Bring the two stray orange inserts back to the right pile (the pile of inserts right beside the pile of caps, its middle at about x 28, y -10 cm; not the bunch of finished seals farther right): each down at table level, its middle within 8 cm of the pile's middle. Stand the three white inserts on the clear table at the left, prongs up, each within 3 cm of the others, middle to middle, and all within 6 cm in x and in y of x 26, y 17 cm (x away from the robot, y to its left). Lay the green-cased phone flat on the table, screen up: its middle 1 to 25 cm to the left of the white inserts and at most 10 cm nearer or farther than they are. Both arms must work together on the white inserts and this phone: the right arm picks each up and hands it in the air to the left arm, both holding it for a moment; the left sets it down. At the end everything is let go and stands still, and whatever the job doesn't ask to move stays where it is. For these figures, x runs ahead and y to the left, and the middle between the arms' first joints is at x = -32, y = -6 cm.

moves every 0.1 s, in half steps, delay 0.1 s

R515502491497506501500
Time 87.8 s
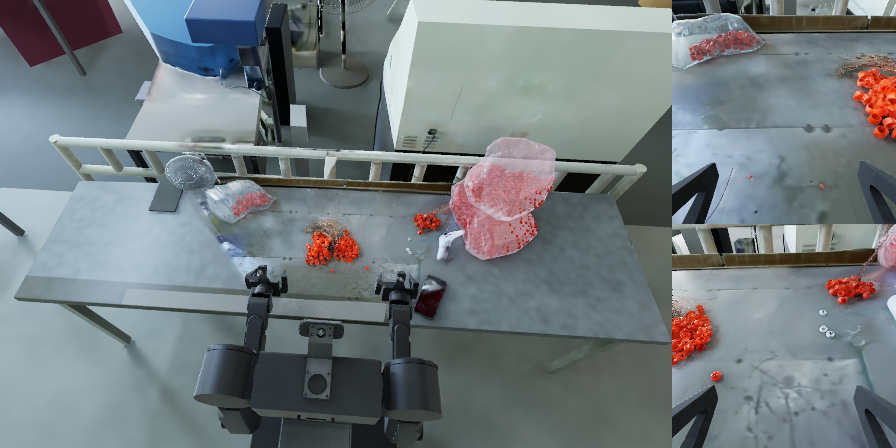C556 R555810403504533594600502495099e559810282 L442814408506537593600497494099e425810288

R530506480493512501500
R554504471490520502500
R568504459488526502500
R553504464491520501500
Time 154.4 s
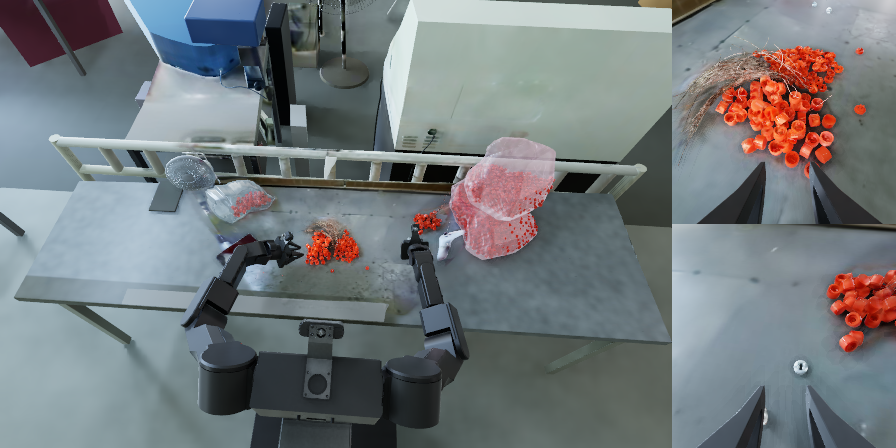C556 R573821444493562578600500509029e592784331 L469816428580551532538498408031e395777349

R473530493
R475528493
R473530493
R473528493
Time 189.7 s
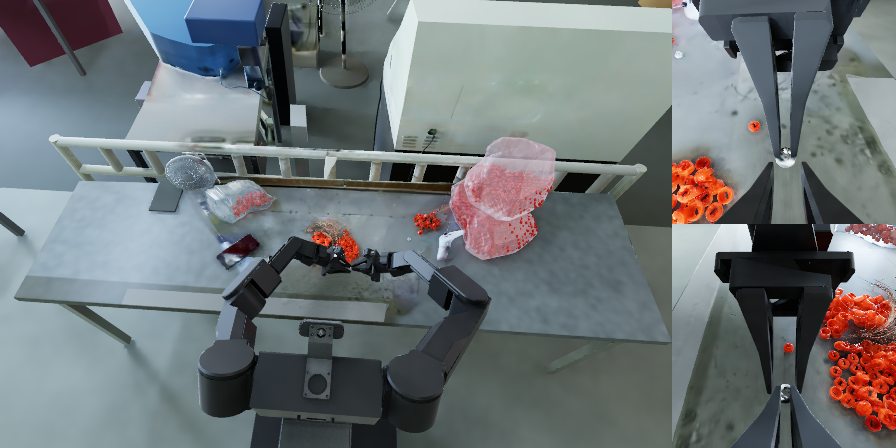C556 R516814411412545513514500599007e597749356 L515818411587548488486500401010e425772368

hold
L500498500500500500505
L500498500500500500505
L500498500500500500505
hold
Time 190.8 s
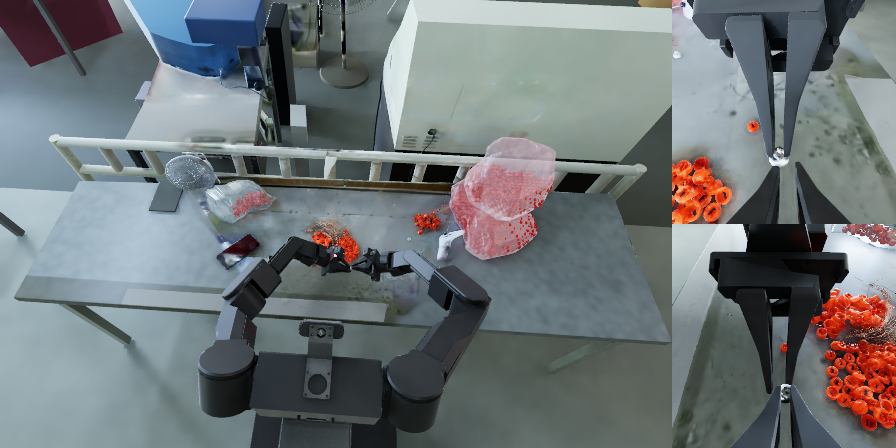C556 R517814411412545514515500599007e597749356 L515817410587548487485500401016e425772368

hold
L499504502
L496506500
L496506500
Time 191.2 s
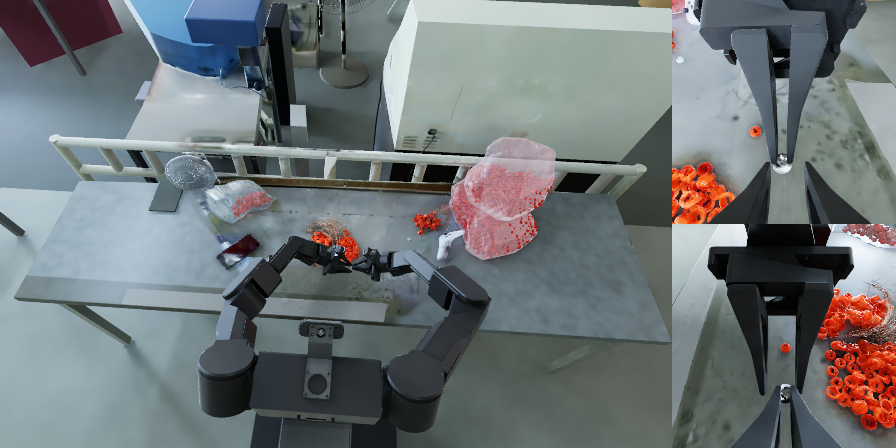C556 R517814411412545514515500599007e597749356 L516817410587547487485500401023e425772368

L496506500
L497506501
L497506501
L497504503
L497504501
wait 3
L499500502
L499500502
L500500504
hold
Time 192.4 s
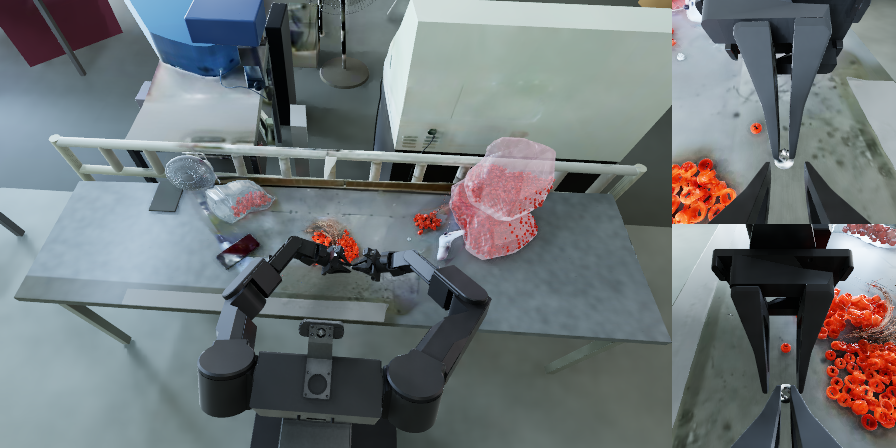C556 R517814411412545514515500599006e597749356 L515817411587547487486500401023e425772368

hold
hold
L503502497
hold
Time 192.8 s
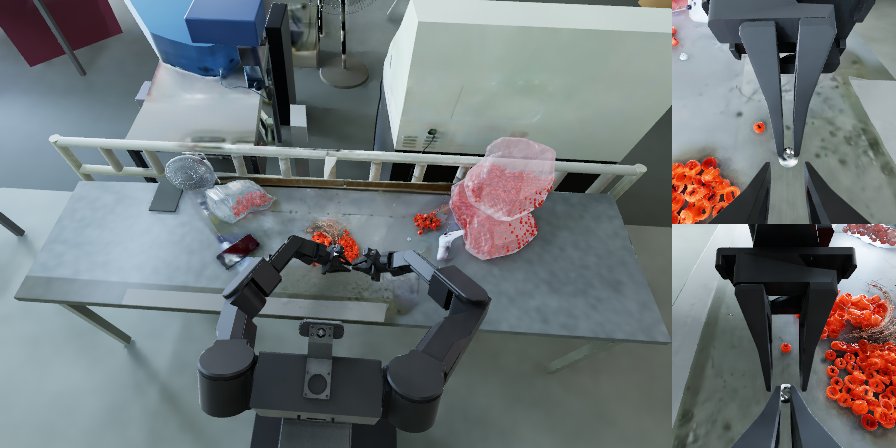C556 R517814411412545514515500599006e597749356 L515817411587547488486500401023e425772368

hold
hold
hold
L500500500500500500483
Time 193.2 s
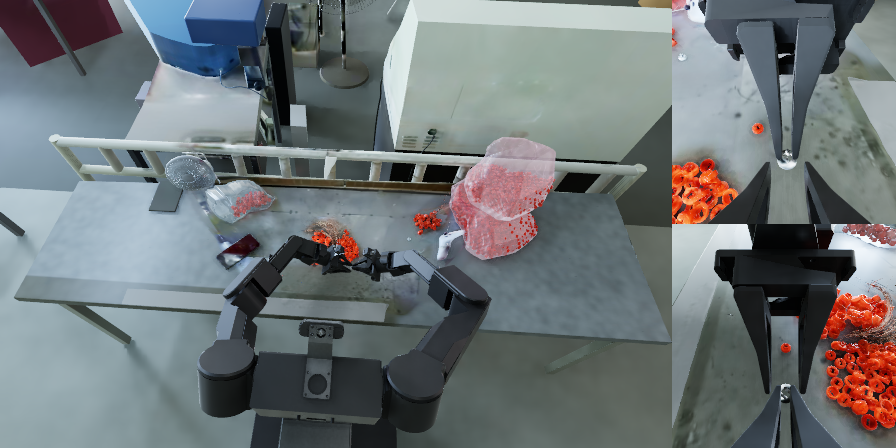C556 R517814411412545514515500599006e597749356 L516817411587547487486500401023e425772368

L500500500500500500483
L500500500500500500492
hold
hold
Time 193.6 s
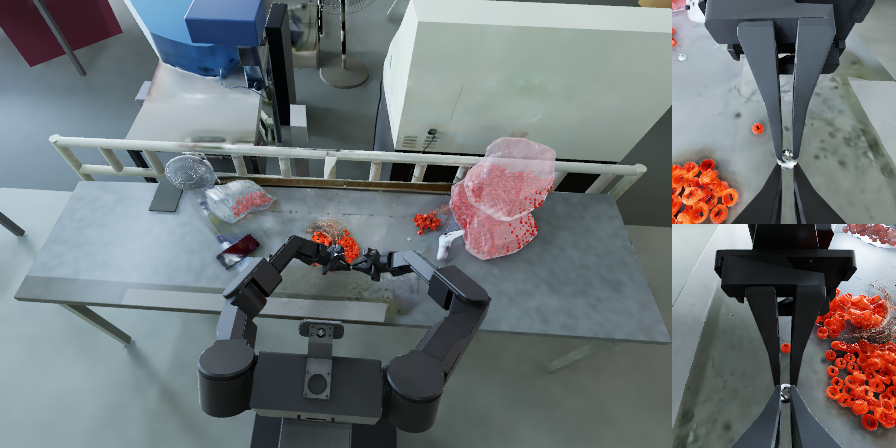C556 R517814411412545514515500599006e597749356 L516817411587547487486500401007e425772368

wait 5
R500500500500500500527
R500500500500500500527
R500500500500500500521
hold
hold
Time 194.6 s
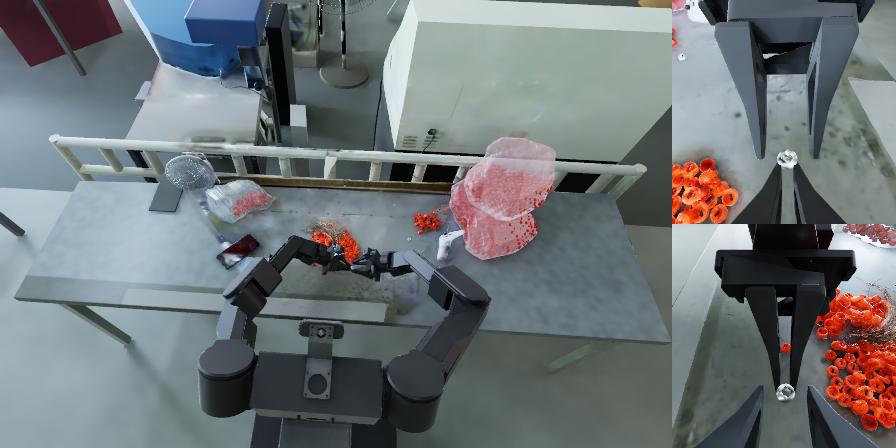C556 R517814411412545514515500599031e597749356 L516817411587547487486500401007e425772368

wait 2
R522500501 L488498502500496500500
R542500498 L479498504500494500500
R567502516500510496500 L461492505499488497500
R588504533499522493500 L438496508500482500500
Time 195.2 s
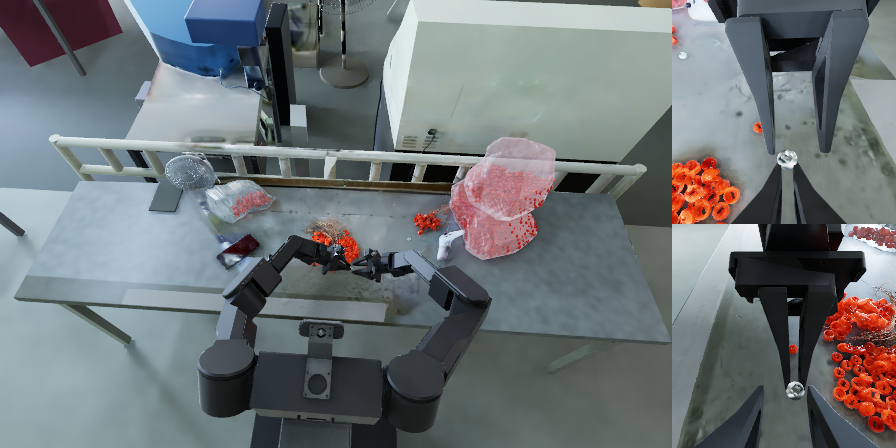C556 R518814410411544512513501599031e598749355 L515817412587548489487500401007e424772367

R572502535498532495500 L420502509500478500500
R551500528496538494500 L421496507499478497500
R535494515495536496500 L423490508501478498500
R524494506496532498500 L423488508503478499500
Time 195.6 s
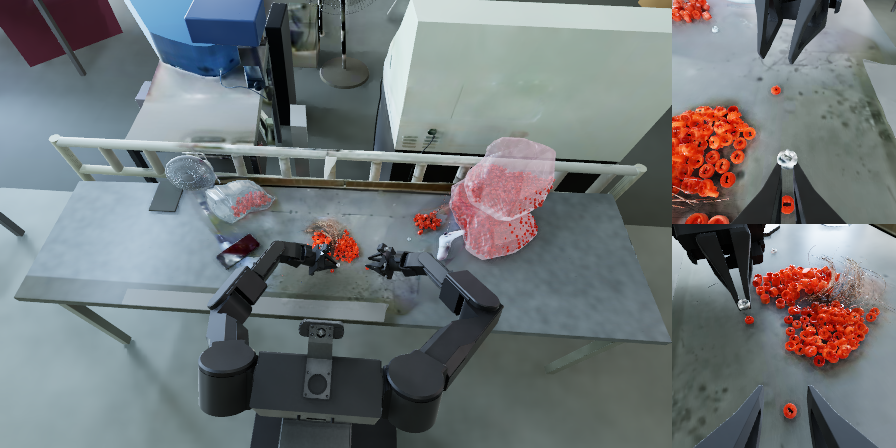C556 R531815417419549531537502593031e604748350 L501818414587550502502499400007e412776361

R528490516496532498500 L421490507503478499500
R533488521496534498500 L421492507500478500500
R537488525497536497500e523514466 L422490510500476500500
R536488522496534498500e521516467 L424490515502476501500
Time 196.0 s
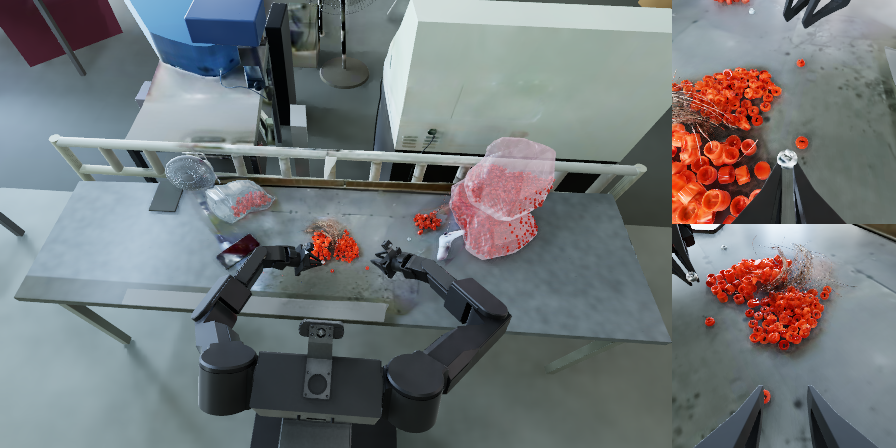C556 R538815422431553549560503580031e608749345 L487818417584551516519499402007e401778353

R534488523497534501500 L428490515500476500500
R536486527497534497500 L431490518500476500500
R538486527497536497500 L434490522502476501500
R537488525496536498500 L433492524500476500500e476508466
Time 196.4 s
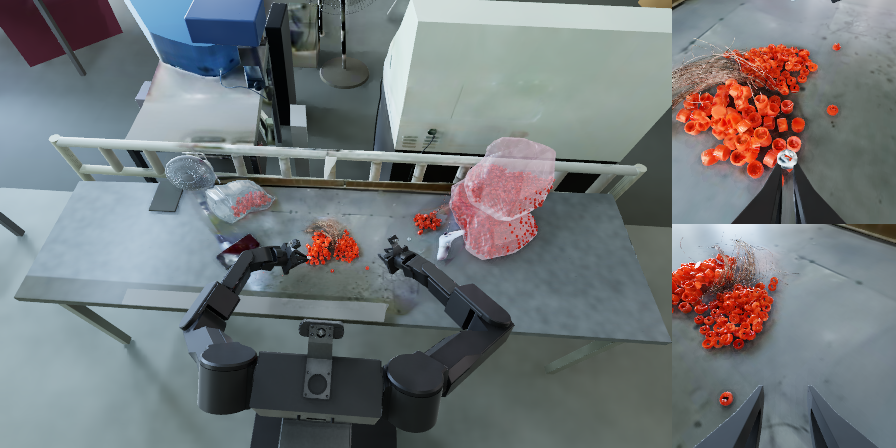C556 R546814429448557564579504561031e610752341 L474818422580553530535500406007e394778347

R532490522496534498500 L438492523500476500500e479508469
R529490523497534497500 L441492527501474498500
R523488523498534499500 L444492524502476501500
R515490522497532501500 L444494524501474503500
